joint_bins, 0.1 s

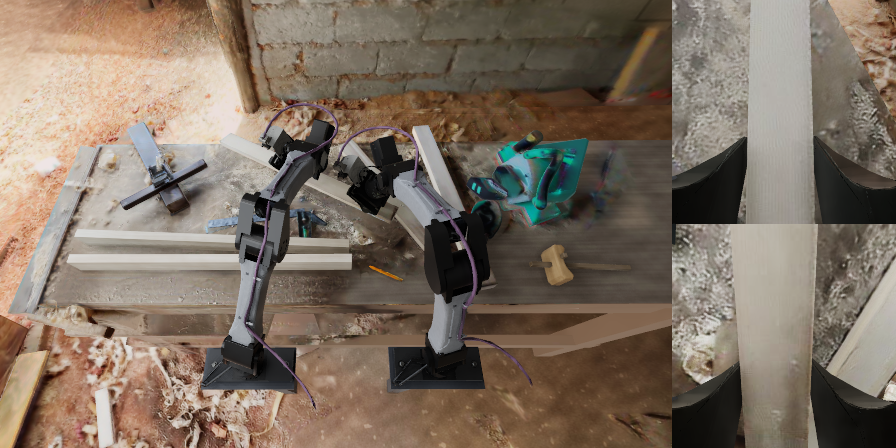R joints 16 113 87 -38 -20 -42, 422 -71 74, 30 43 -85, 88 -47 7, 45. L joints -18 137 118 -46 -53 -73, 550 168 82, 49 68 -54, 86 -47 20, 46. Camera -98 6 953, 46 1 -89, 0 -100 -1

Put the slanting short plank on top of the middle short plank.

126 120 116 134 129 130 0 124 129 128 130 128 129 0
